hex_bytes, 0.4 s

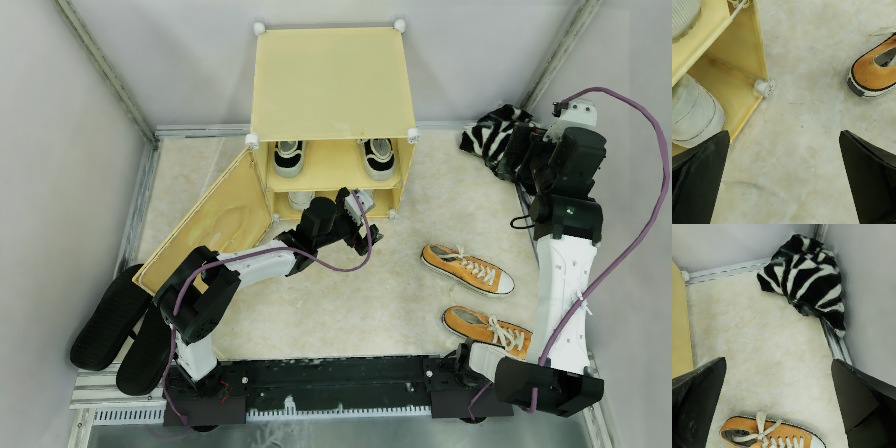R 386 622 485, 21 37 91, 97 1 -23, 85. L 82 859 463, 81 28 51, 53 1 -85, 85. Camera 996, 0 88 47, 100 0 0

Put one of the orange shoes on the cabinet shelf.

80080080080080080000090194E9915B57E08C0000
